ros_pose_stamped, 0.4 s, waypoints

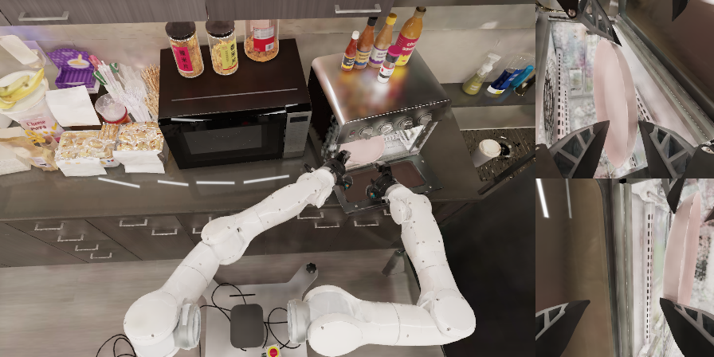R 509 -473 94, 81 12 -57, 56 9 82, 71. L 554 -373 137, 68 -62 -39, -29 27 -92, 30. Camera -48 -46 1143, 46 -3 -89, -4 -100 1
right_pose: {position: {x: 0.5094, y: -0.4732, z: 0.0943}, orientation: {x: 0.577, y: 0.671, z: 0.350, w: 0.306}}
right_gripper: {position: 0.0705}
left_pose: {position: {x: 0.5541, y: -0.3734, z: 0.1366}, orientation: {x: -0.336, y: 0.763, z: -0.504, w: 0.224}}
left_gripper: {position: 0.0298}

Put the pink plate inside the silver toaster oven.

right_pose: {position: {x: 0.5070, y: -0.4720, z: 0.0914}, orientation: {x: 0.581, y: 0.671, z: 0.348, w: 0.301}}
right_gripper: {position: 0.0735}
left_pose: {position: {x: 0.5197, y: -0.3503, z: 0.1527}, orientation: {x: -0.339, y: 0.759, z: -0.506, w: 0.230}}
left_gripper: {position: 0.0328}
